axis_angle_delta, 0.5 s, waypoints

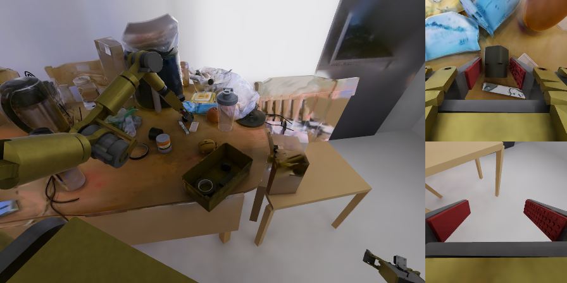R 553 -435 -235, 72 -4 -69, -2 -100 4, 83. L 734 458 22, 44 -23 -87, -47 -88 0, 49. Base. Head 24 42. Camera 53 23 578, 68 30 -66, 41 -91 0

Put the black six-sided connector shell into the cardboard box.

right position: 0.1 0.0 0.1
left rotation: 0.22 -0.44 -0.87 0.1; gripper: 3.1
base: 0.0 0.0 0.0
head: -0.2 0.0
